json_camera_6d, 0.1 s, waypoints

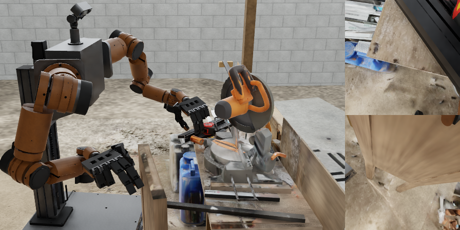R -151 263 1424, 54 81 24, 10 -35 93, 150, tips -94 -46 167, -184 -207 115, -161 -231 111, -37 -90 43, -19 -109 35. L 115 85 2261, 2 95 33, 85 15 -50, 59, tips -97 73 150, -110 133 153, -86 152 151, -36 90 43, -18 109 35. Camera 902, 0 -94 -34
{"right": {"position": [-0.151, 0.263, 1.424], "rotation": [-0.836, 0.478, 0.270, 0.102, -0.347, 0.932], "gripper": 0.150, "thumb": [-0.094, -0.046, 0.167], "index": [-0.184, -0.207, 0.115], "middle": [-0.161, -0.231, 0.111], "ring": [-0.037, -0.090, 0.043], "little": [-0.019, -0.109, 0.035]}, "left": {"position": [0.115, 0.085, 2.261], "rotation": [0.521, -0.289, 0.803, 0.853, 0.151, -0.499], "gripper": 0.059, "thumb": [-0.097, 0.073, 0.150], "index": [-0.110, 0.133, 0.153], "middle": [-0.086, 0.152, 0.151], "ring": [-0.036, 0.090, 0.043], "little": [-0.018, 0.109, 0.035]}}

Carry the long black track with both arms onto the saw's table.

{"right": {"position": [-0.151, 0.263, 1.424], "rotation": [-0.836, 0.478, 0.270, 0.102, -0.347, 0.932], "gripper": 0.150, "thumb": [-0.094, -0.046, 0.167], "index": [-0.183, -0.206, 0.116], "middle": [-0.160, -0.231, 0.112], "ring": [-0.038, -0.091, 0.042], "little": [-0.019, -0.109, 0.035]}, "left": {"position": [0.115, 0.070, 2.250], "rotation": [0.512, -0.296, 0.807, 0.859, 0.150, -0.490], "gripper": 0.058, "thumb": [-0.097, 0.073, 0.150], "index": [-0.110, 0.133, 0.153], "middle": [-0.086, 0.152, 0.151], "ring": [-0.037, 0.091, 0.042], "little": [-0.019, 0.109, 0.035]}}
